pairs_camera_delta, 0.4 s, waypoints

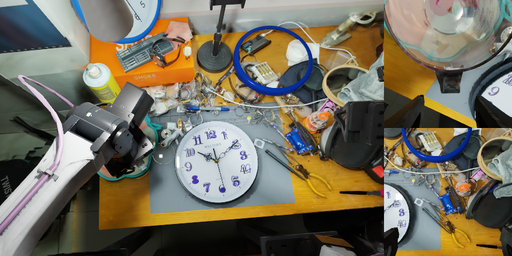R 318 -26 475, -4 -22 97, 100 -6 3, 90. L -140 69 619, -1 28 96, 78 -59 18, 45. Camera 760, 0 -28 -96

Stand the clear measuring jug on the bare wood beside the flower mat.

L: position x=+3 y=+18 z=+43 rotation rx=+0.1 ry=-0.1 rz=+0.2 grip=-1
